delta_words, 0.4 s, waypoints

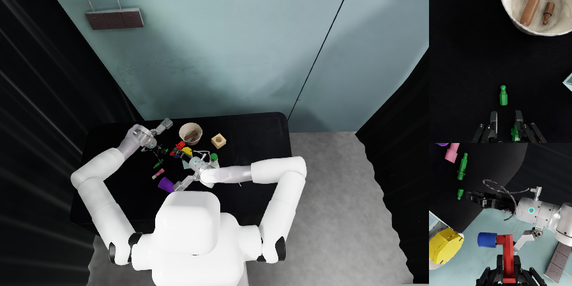R -172 1053 548, -63 40 67, -60 -80 -8, 15. L -284 1235 641, 16 96 21, 80 0 -60, 29. Camera 1296, 1 87 49, 100 -1 0

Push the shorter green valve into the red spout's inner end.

R right 0 close 15 L right 4 down 38 away 10 tipaway 0 open 1
